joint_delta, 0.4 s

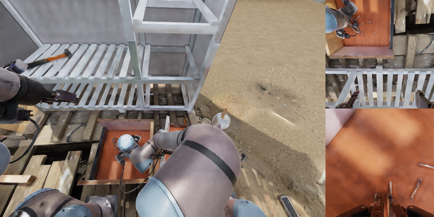R joints 135 -53 114 -156 -90 97, 306 189 51, 7 6 -100, 78 62 9, 9. L joints 71 -126 112 -103 -81 -16, 378 367 553, 47 0 -88, 0 100 0, 87. Camera 86 3 897, 59 -2 -81, -2 -100 1

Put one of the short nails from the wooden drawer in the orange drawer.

R477484545468503477501 L500500500500500500501
